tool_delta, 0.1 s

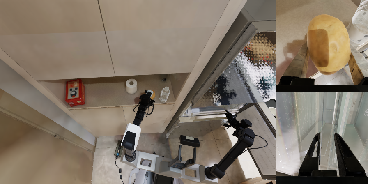R 818 1181 481, -25 21 95, -6 -98 20, 24. L 105 955 522, 40 47 78, 89 0 -45, 60. Camera 1311, 0 86 51, 100 0 0

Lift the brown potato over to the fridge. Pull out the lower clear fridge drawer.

R507491460502500500476 L498498502500499499459
